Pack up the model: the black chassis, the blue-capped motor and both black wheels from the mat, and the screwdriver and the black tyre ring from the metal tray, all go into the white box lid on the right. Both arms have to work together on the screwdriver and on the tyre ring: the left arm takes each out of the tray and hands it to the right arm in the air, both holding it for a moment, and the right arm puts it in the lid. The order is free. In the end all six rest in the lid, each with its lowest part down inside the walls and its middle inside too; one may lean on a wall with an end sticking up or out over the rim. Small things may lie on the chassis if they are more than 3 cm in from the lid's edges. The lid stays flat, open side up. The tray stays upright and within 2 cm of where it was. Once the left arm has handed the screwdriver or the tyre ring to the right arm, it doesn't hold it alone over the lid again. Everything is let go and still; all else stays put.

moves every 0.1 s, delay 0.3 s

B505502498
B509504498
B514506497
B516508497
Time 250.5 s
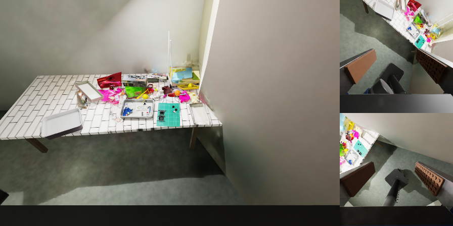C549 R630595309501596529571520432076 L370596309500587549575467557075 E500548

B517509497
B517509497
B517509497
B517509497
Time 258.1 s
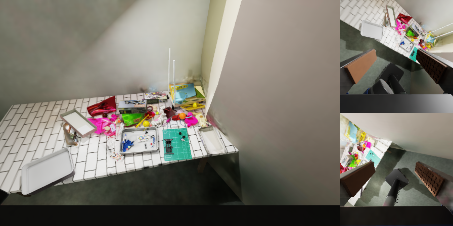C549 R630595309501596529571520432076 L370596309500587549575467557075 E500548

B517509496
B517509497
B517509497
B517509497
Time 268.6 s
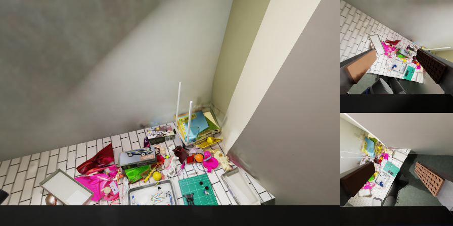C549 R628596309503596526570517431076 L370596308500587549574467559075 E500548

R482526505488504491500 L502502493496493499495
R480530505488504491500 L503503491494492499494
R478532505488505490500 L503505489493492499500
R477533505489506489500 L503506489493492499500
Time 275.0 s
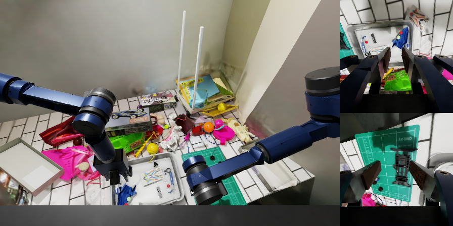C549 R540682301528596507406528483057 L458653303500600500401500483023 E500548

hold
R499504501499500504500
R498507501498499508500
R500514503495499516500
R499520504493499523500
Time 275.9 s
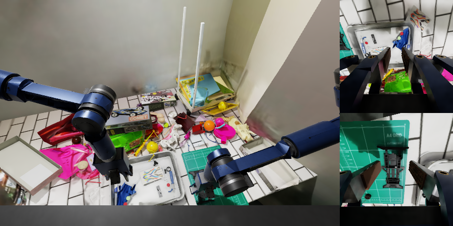C549 R537687302502600501402502480057 L459651303500600500402500483023 E500548

R500508499500500500472
R500503499500500500472
R500501500500500500481
R500500500500500500487
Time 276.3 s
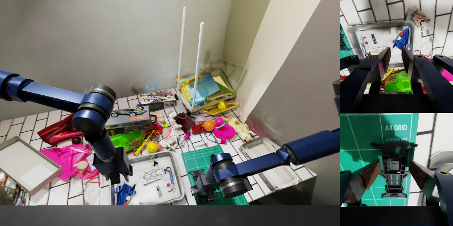C549 R538695302499600501402500480052 L459651303500600500402500483023 E500548

R500500500500500500487
R501501500500500500487
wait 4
R500495500
R500489500
R500475501
R501464501
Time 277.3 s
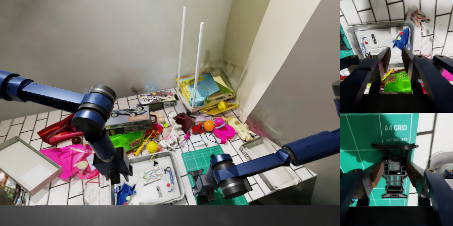C549 R538695302499600501402499480043 L459651303500600500402500483023 E500548

R519464510500499500490
R536468517500498500490
R550482523501498499490
R557495524501497499490
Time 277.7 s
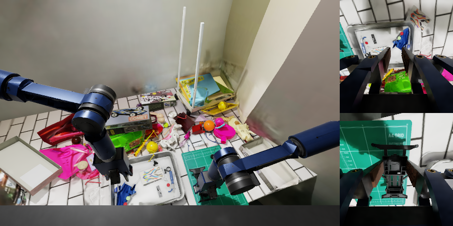C549 R540684302499600500402499480043 L459651303500600500402500483023 E500548

R560500523500498499490
R561500523500498499490
R561500523
R561501523500499500490
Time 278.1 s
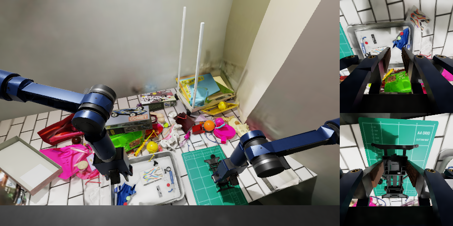C549 R560678311500600500403500475043 L459651303500600500402500483023 E500548

R561500523500498500490
R561500523500498499490
R561500522500498499490
R560500522
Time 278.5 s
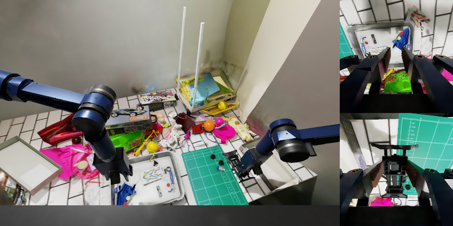C549 R585678320499600500405499470043 L459651303500600500402500483023 E500548

R560500523500499499490
R560500522500498499490
R548516518501499499490
R538532514501499500490
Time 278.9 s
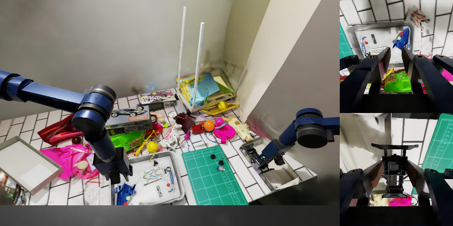C549 R606678328500600500406499467043 L459651303500600500402500483023 E500548

R519536504
R506533500
R499524498
R499517498
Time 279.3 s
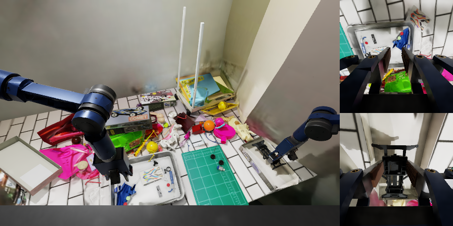C549 R628686336500600501407500463043 L459651303500600500402500483023 E500548

R499508499499500500514
R500503499499500500514
R500501500500500500511
hold
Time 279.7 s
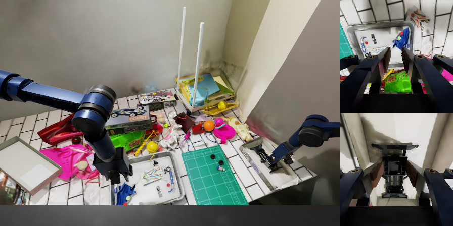C549 R628695336500600500407500464044 L459651303500600500402500483023 E500548

hold
hold
hold
hold
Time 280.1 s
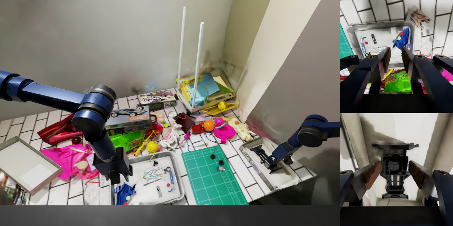C549 R629695336500600500407500464055 L459651303500600500402500483023 E500548

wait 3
R500494500
R500488500
R499474501
R499463501
R481463505
R462467508
R446482510501500500495
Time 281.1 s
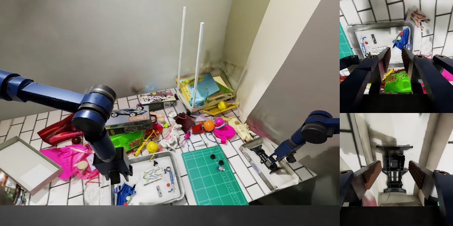C549 R628687335500600499407500464055 L459651303500600500402500483023 E500548

R439495511501500500495
R435500510500498501492
R435500509
R435499509500499500494
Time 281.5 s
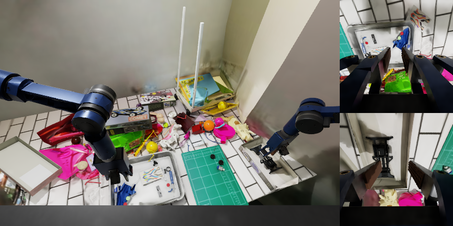C549 R615677338501600500406501466054 L459651303500600500402500483023 E500548

R435499509
R435500509501499501494
R436500509
R447506507500499500495
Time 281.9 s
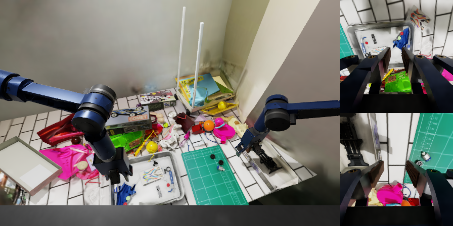C549 R585677342501600499406501465045 L459651303500600500402500483023 E500548

R457512505
R476514502
R491514500
R499508500
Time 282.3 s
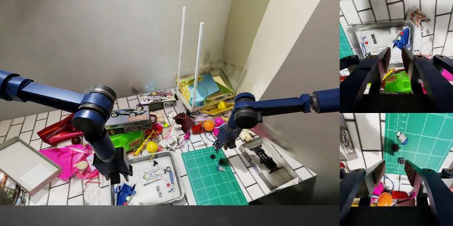C549 R564677346501600501407501464039 L459651303500600500402500483023 E500548

R500503499
hold
hold
R500506500
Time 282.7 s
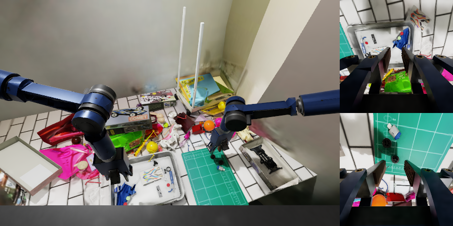C549 R558682347501600500407501464038 L459651303500600500402500483023 E500548

R500512500
R499523498
R500531498
R500525498
R500517498
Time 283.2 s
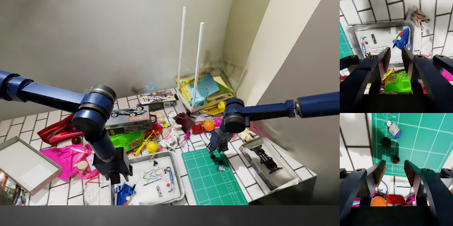C549 R558686347500600500407501465038 L459651303500600500402500483023 E500548

R500508499500500501471
R500503499500500501471
R501501501500500500481
R500500500500500500488
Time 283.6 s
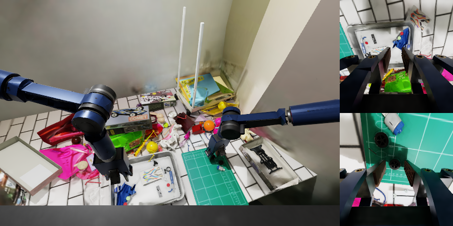C549 R558695347500600500406500465033 L459651303500600500402500483023 E500548

R500500499500500500488
R500500500500500500488
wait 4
R500494500
R500488500
R501472500
R503459499
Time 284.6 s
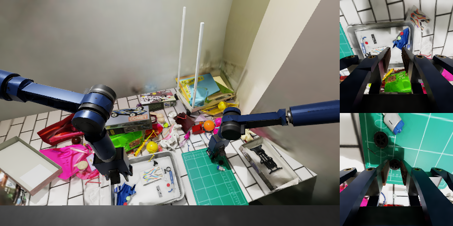C549 R558695346500600500407500464022 L459651303500600500402500483023 E500548

R524464492
R544473483
R557487478
R561497476
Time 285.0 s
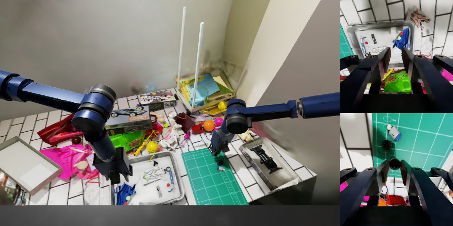C549 R560682345500600500407500464022 L459651303500600500402500483023 E500548

R563501474
R563501474
R563501473
R564501473
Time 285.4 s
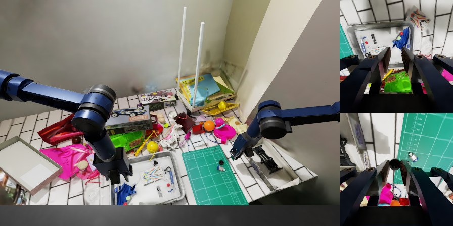C549 R582677335499600501407499464022 L459651303500600500402500483023 E500548

R564501473
R563501472
R557513475
R551526478
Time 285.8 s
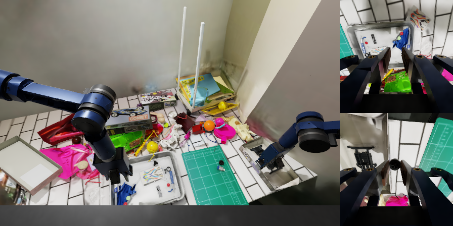C549 R608678324499600501407499464022 L459651303500600500402500483023 E500548

R529533486
R510535493
R500527497
R499519498
